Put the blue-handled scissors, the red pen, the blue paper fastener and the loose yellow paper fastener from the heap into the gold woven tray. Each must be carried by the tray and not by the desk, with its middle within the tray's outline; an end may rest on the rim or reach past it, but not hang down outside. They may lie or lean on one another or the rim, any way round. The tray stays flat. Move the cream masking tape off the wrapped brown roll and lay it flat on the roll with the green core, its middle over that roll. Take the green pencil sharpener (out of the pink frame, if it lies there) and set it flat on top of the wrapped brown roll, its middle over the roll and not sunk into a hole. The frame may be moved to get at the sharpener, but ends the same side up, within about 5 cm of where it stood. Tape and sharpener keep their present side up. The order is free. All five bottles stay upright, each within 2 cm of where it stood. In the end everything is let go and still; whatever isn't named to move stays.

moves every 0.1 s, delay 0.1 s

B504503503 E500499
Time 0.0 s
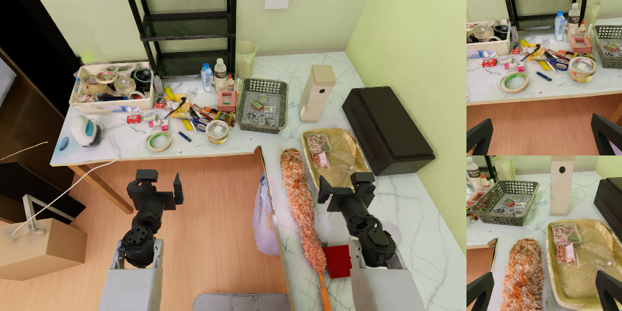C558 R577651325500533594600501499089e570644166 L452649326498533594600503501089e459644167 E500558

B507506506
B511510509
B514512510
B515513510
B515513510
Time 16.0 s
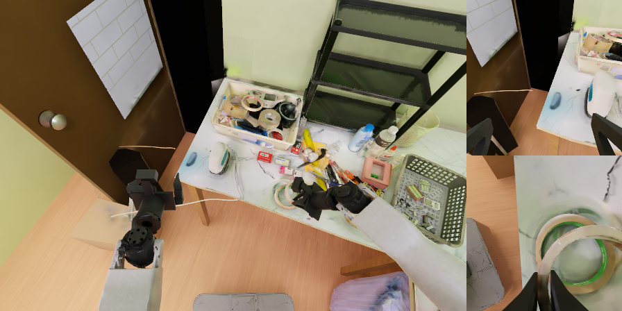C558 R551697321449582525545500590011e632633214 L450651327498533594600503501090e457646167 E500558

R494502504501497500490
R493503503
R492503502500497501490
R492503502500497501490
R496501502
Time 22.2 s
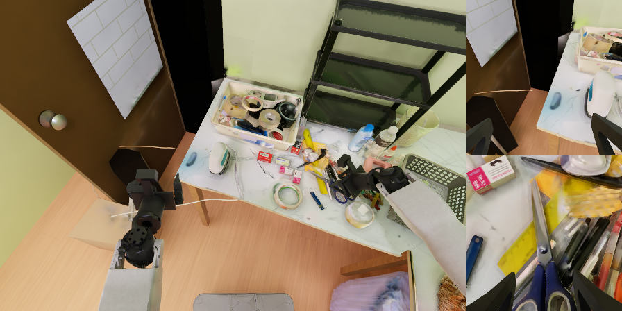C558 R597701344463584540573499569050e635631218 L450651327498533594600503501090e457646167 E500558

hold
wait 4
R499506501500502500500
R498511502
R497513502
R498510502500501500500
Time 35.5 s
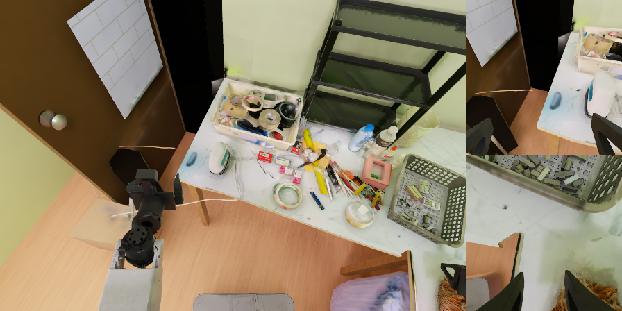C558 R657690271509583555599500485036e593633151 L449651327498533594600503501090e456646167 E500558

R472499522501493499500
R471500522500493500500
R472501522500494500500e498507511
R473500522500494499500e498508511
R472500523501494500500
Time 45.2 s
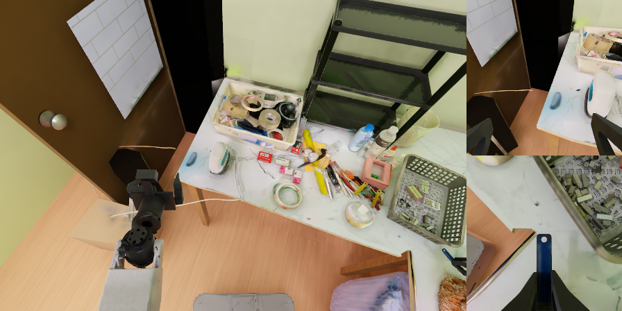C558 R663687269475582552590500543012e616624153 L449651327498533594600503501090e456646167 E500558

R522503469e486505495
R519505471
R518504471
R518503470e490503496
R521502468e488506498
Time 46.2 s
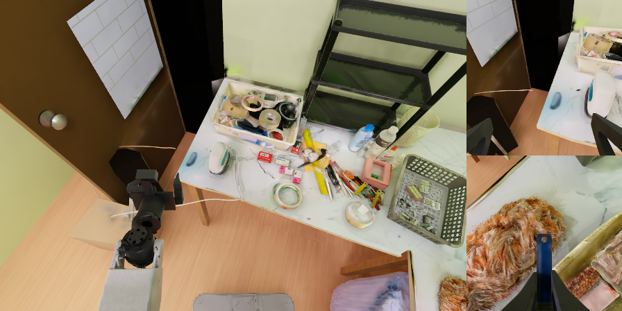C558 R682689239476582552590500543013e610625149 L449651327498533594600503501090e456646167 E500558

R514514474
R513518474e496507507
R514520473e496510510
R514519479
R510517482
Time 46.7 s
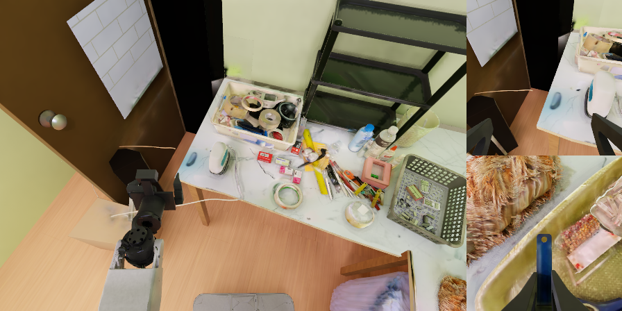C558 R690696225476582552591500542013e608627151 L449651327498533594600503501090e456646167 E500558

R507516488
R505515495e498509511
R504512500e498511513
R502510504
R502508501
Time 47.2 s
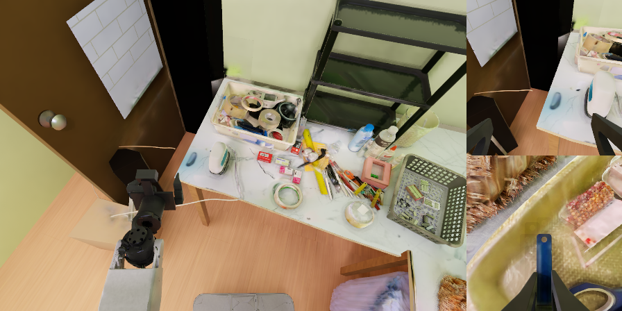C558 R692705220475582552590500543013e608630155 L449651327498533594600503501090e456646167 E500558

R502507498
R502507498
R502506499
R503506499
R503504501e498505507
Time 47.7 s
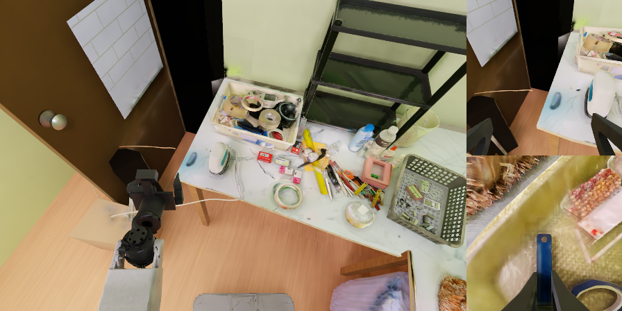C558 R692708218475582552591501542013e608631156 L449651327498533594600503501090e456646167 E500558

R502501502e498505506
R500500505
R501498502
R501498501
hold
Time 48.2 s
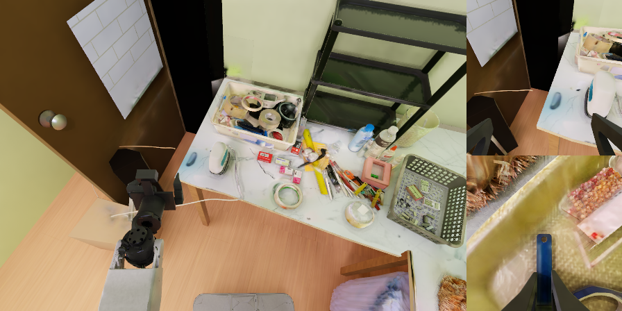C558 R692710219475582552590500543013e608632158 L449651327498533594600503501090e456646167 E500558

R501499501501500499514
R501499501501500499514
R500499500500500500513
hold
hold
hold
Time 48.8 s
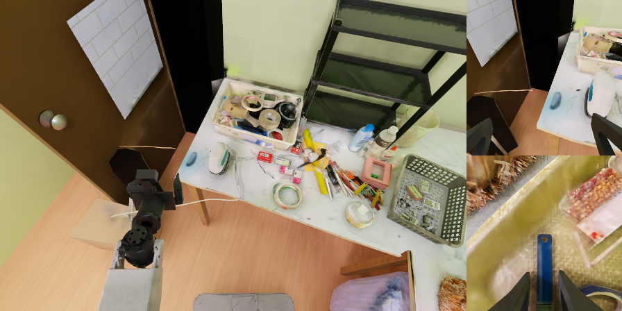C558 R692709219475582552590500543025e608632157 L449651327498533594600503501090e456646167 E500558

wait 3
R500486501
R499472501
R496468508499496498500
R491474514497493498500
R486481523496490498500
R483487527495488497500
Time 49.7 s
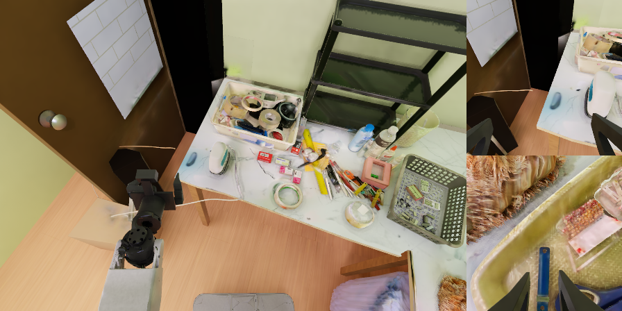C558 R689697223473584548587500549025e608630154 L449651327498533594600503501090e456646167 E500558

R483487531496487496500
R485485531497488496500
R485487530496488496500
R484489529496487496500e516492501
R484492529496487496500e518491502
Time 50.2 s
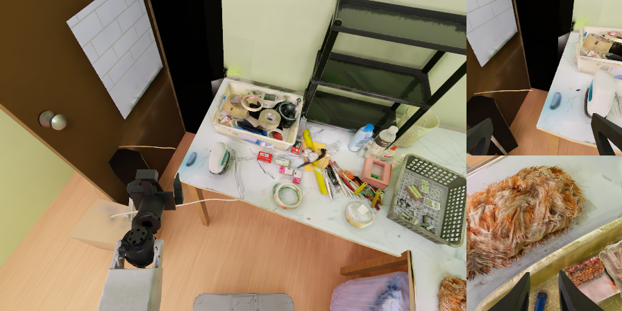C558 R681692237469588537576499566025e611629155 L449651327498533594600503501090e456646167 E500558

R485493529496487495500
R485494531496487495500
R483495532497487496500
R484495532497487495500
R485494534498487494500e522492511
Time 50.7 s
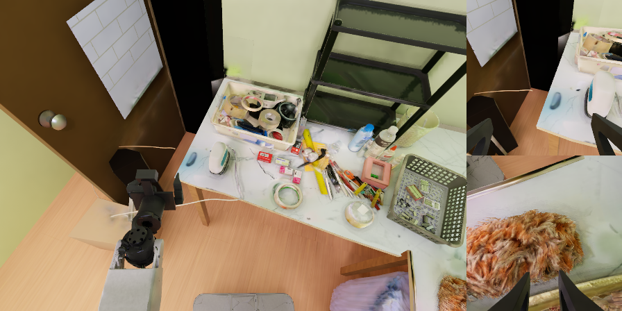C558 R672690250468592523559500581025e619626158 L449651327498533594600503501090e456646167 E500558

R484494534498487495500e525490512
R486494532498487494500
R486494532498487494500
R485494533498487494500
R482495534499487494500e526489520
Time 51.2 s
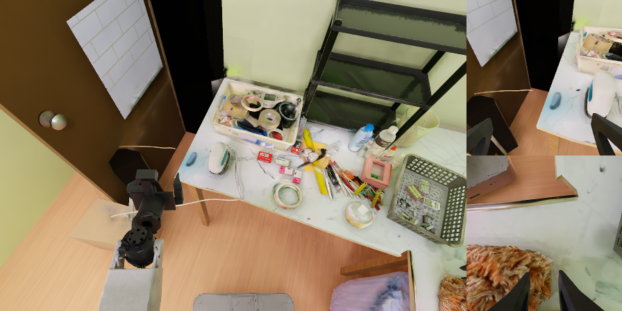C558 R663689265473595512539500592025e629623164 L449651327498533594600503501090e456646167 E500558

R485493534499487494500e528486521
R488492533499487493500
R487493533499487494500
R484493536501487494500e524489527
R484494535501487494500e525486528
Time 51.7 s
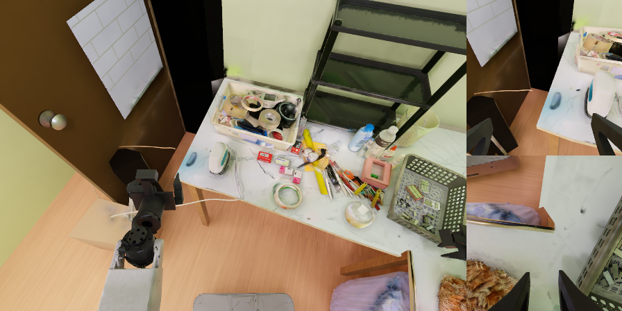C558 R654688280480598504517500599025e639619175 L449651327498533594600503501090e457646167 E500558

R488493534500487493500
R489494535501487493500
R488493538502487494500
R487496535501487494500e515492534
R487496535502488494500e514492535
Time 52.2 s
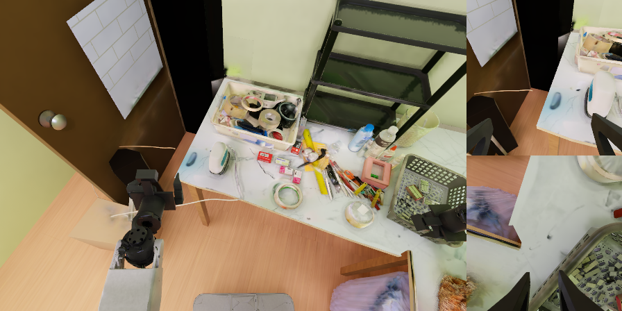C558 R644688296489599498492501600025e648615190 L449651327498533594600503501090e457646167 E500558

R491493537503488493500
R489493538503487494500
R488493539503487494500
R486495537503487495500
R486496536503488495500
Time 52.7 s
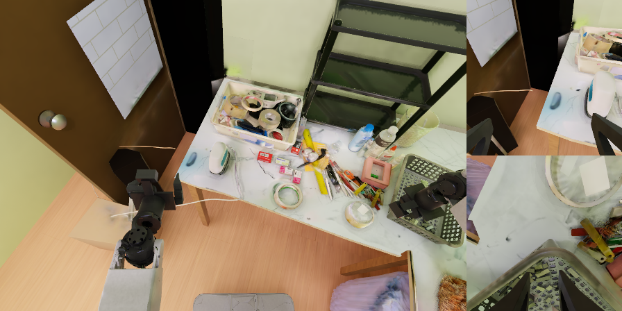C558 R638687310499600500471500596025e650615204 L449651327498533594600503501090e457646167 E500558

R486495538503488495500e497503532
R484495538504488495500e496503532
R486499537504487495500
R487503537504488495500
R485512534504489497500
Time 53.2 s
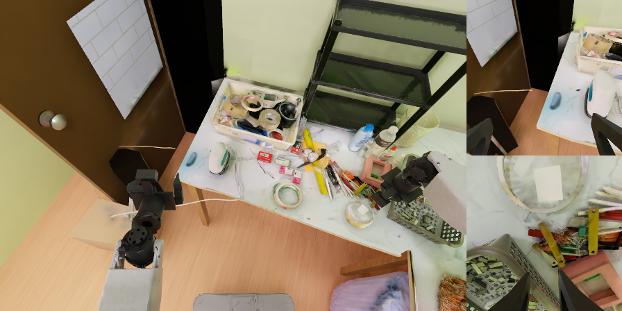C558 R631688325509600504450501587025e648618218 L450651327498533594600503501090e457646167 E500558

R484516530504491498500
R487516523502493498500
R492515516501495498500
R496514513502496499500
R498511511
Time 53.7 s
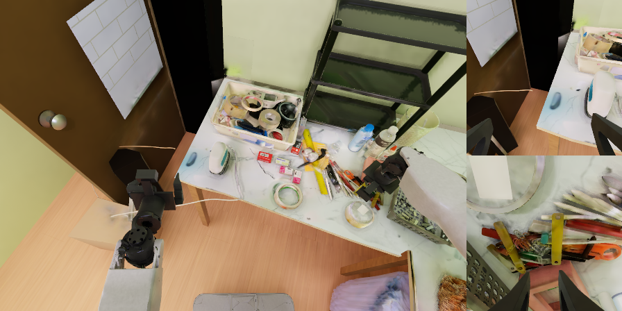C558 R625697336512599510438499579025e641624227 L450651327498533594600503501090e457646167 E500558

R499509508501498499500
R499508506
R498507506
R498506505500499500500
R499506505
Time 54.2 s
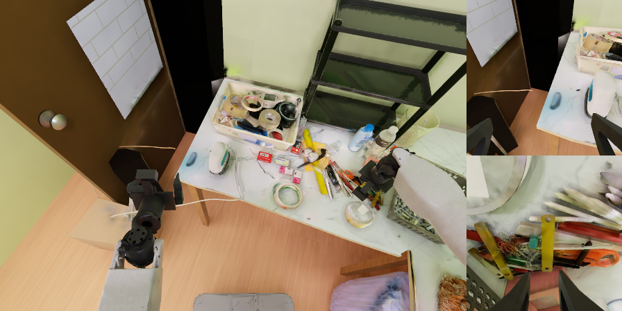C558 R625700339513599511437500578025e639625229 L449651327498533594600503501090e457646167 E500558

R498506506501498500500
R499504504
R499502502
hold
hold
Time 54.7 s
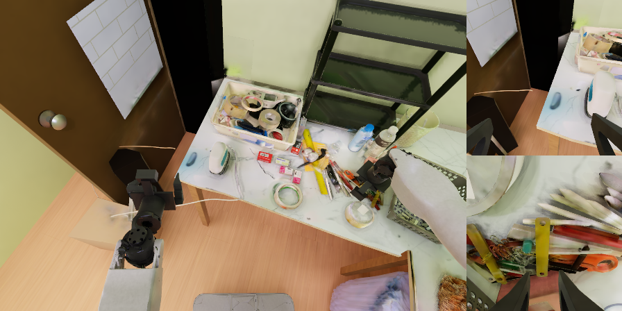C558 R624702340513598512436499576025e638626230 L450651327498533594600503501090e457646167 E500558

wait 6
R503505501
R504509502500502500500
R504510501
R501506500
R500505501
R502506501
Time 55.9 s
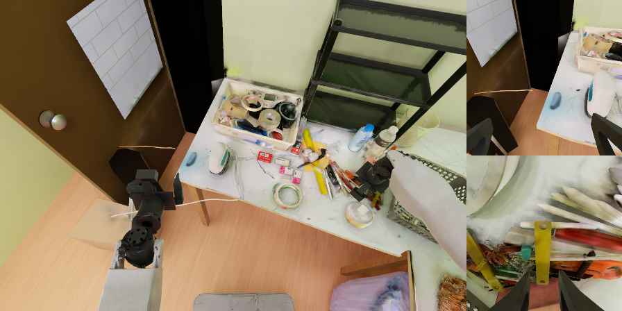C558 R625706341513599511436499577025e636627231 L449651327498533594600503501090e457646167 E500558

R502507501
R501508500
R500506501
R500502500
hold
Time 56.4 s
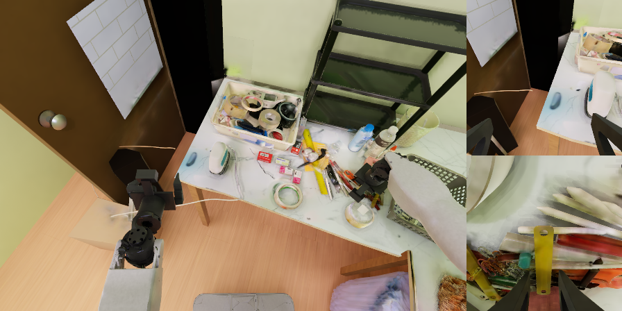C558 R626709341513598511437499577025e635627231 L449651327498533594600503501090e457646167 E500558

hold
hold
R501500500500500500475
R501500500500500500475
R500500500500500500488
R500500500500500500490
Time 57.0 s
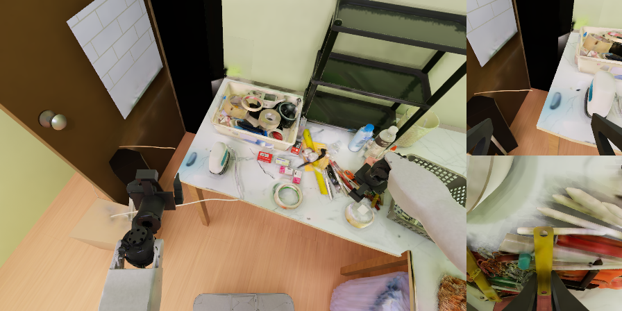C558 R626709341513599511437499577012e636627231 L449651327498533594600503501090e457646167 E500558

R500500500500500500490
R501500500500500500490
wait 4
R500486500
R500472499500501500490
R503466494500503500490
R512465492500505499490
R517470485500507499490
R516476479500509499490
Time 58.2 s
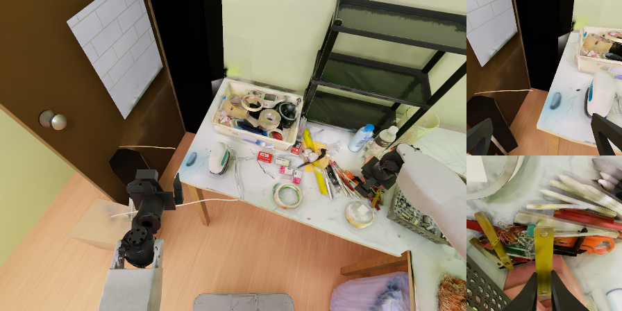C558 R627695340513599511440499580012e640624229 L449651327498533594600503501090e457646167 E500558

R517480474499510499490
R518482473499510499490
R521488472499512499490
R523494469499513499490
R522501467499513500490
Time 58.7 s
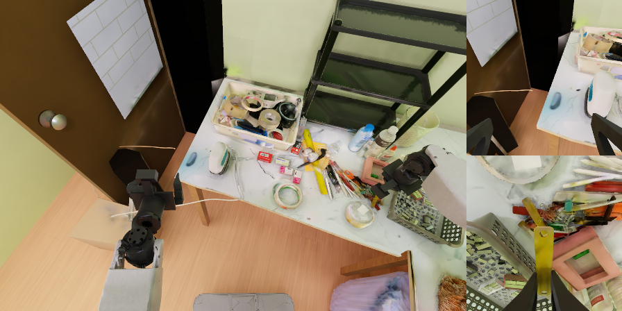C558 R636685329515598509456498590012e648618219 L449651327498533594600503501090e457646167 E500558

R522504465498513500490
R522504465498514500490
R522504467499514499490e513483476
R521504467499513499490e512483476
R523502467499513499490
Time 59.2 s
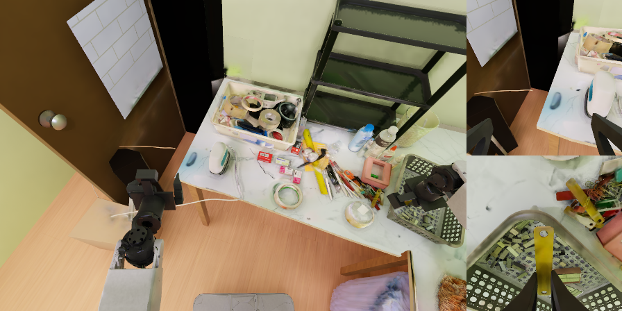C558 R646685314516599505480499598012e653612207 L449651327498533594600503501090e457646167 E500558

R523502467499514500490
R520504466498513500490
R520505465498513500490
R520504466499514500490
R520504466499514500490
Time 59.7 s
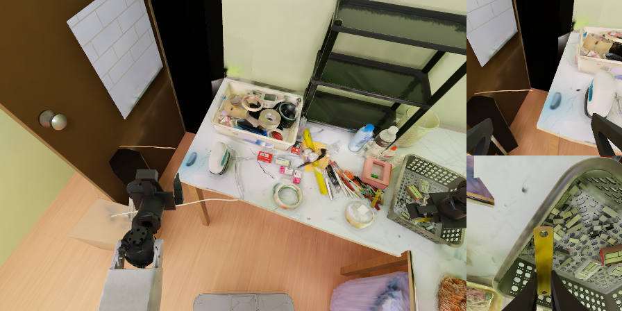C558 R658684301518598501504499600012e655607195 L449651327498533594600503501090e457646167 E500558

R518506465498514501490
R517507464498514501490
R518506465498514500490
R520505466499514500490
R519505467499514501490
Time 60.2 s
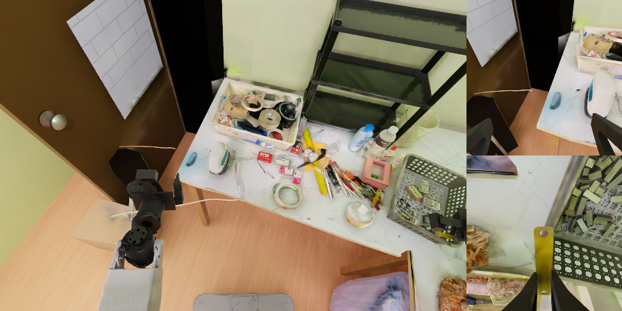C558 R669684287518598496528499596012e653606184 L449651327498533594600503501090e457646167 E500558

R519505466499514501490
R518505465498514501490
R519506465499515501490
R520508466499515501490
R519509467499515500490
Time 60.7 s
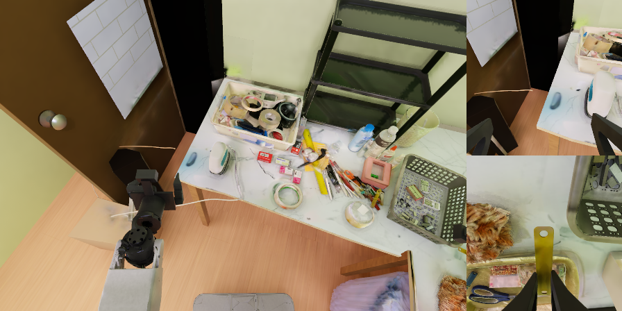C558 R679684273516598493550498587012e649607174 L449651327498533594600503501090e457646167 E500558

R519509467499514500490
R519508468499514501490e482513485
R520509467499515501490e481515487
R518511468500515501490
R518509470500515501490
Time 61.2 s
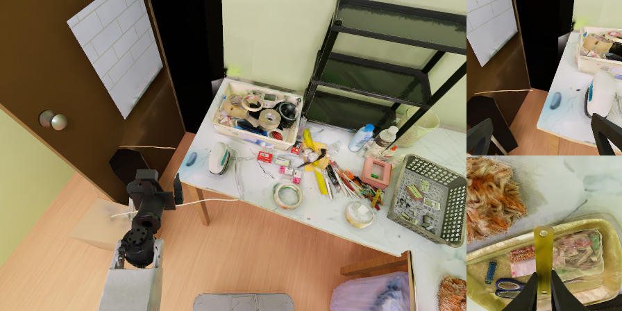C558 R690689256513598488571500571012e642611166 L449651327498533594600503501090e456646167 E500558

R520507470500515500490
R521507470499514500490
R520507470499514500490e487510495
R519508469499514501490e486512496
R518510469500515501490
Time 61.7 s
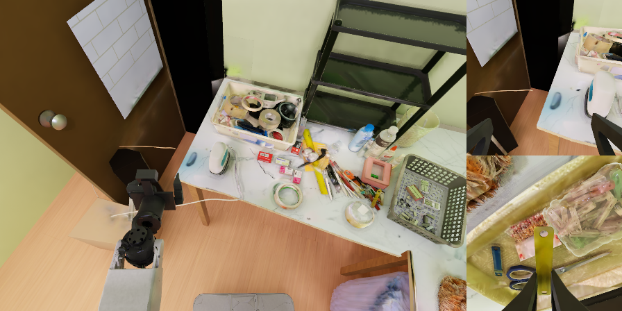C558 R700690244511598485584499554012e638614163 L449651327498533594600503501090e456646167 E500558

R517509471500515501490
R518507471500515500490
R520506472500515500490
R519511473500514501490
R517515475500512501490
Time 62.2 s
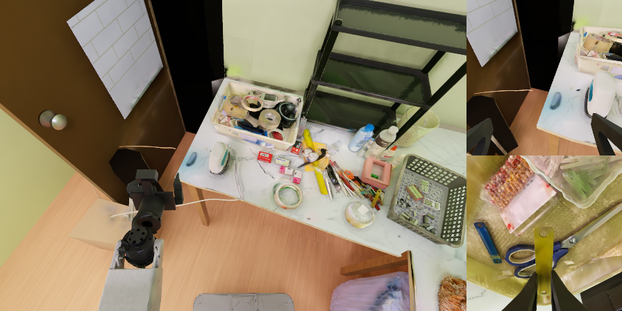C558 R710694230506598483595499532012e634617162 L449651327498533594600503501090e456646167 E500558

R513515480500510500490
R506516489500507500490
R502516495501504500490
R501515499e494511509
R500513499
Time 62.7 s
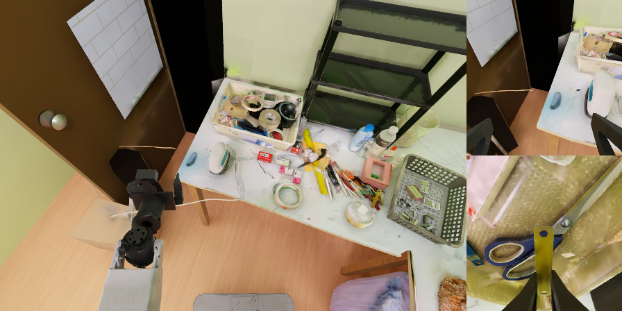C558 R715700223505598483598499519012e632620165 L449651327498533594600503501090e456646167 E500558

R499512498
R500509498500501501490
R501508498
R501508500
R500508500500501500490
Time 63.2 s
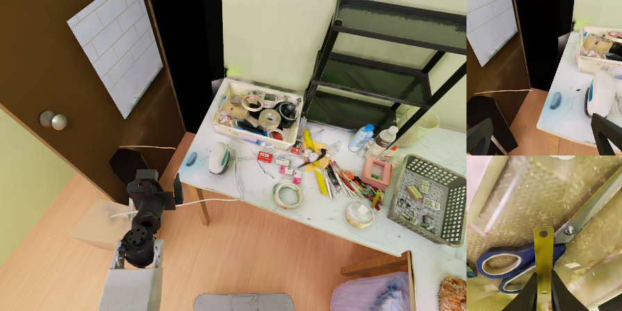C558 R715705222504599483598500518012e631623167 L449651327498533594600503501090e456646167 E500558

R500505500
R500502500
hold
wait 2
R499501500500500500524
R499501500500500500524
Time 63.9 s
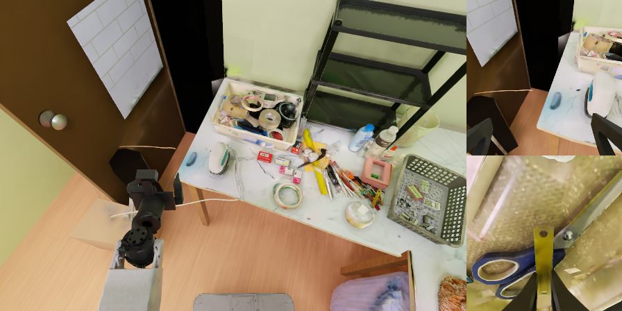C558 R716707222504599483599499517013e631623168 L449651327498533594600503501090e456646167 E500558

R500500500500500500520
hold
hold
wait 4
R499487501
R499473501
